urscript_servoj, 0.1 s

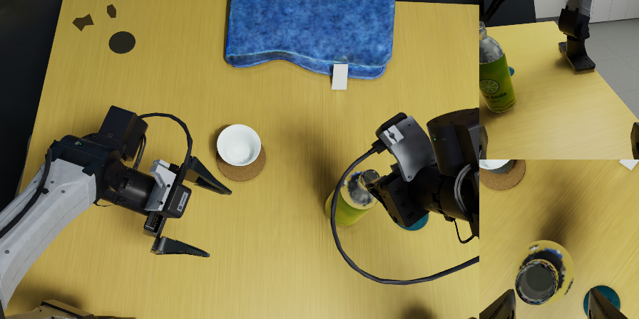R joints 27 67 66 -59 -5 -10, 248 -169 212, 40 31 -86, 61 -79 1, 48. L joints -16 83 51 -55 76 87, 178 88 191, -26 -93 -24, -96 27 1, 97. Camera 30 49 845, 35 0 -94, 4 -100 1
servoj([0.4675, 1.1759, 1.1565, -1.0275, -0.0922, -0.1699]) # right
rq_move(130) # right
servoj([-0.2867, 1.4538, 0.8964, -0.9666, 1.3242, 1.5118]) # left
rq_move(3) # left

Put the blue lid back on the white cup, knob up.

servoj([0.3506, 1.1327, 1.1214, -1.1339, -0.0778, -0.1635]) # right
rq_move(129) # right
rq_move(0) # left
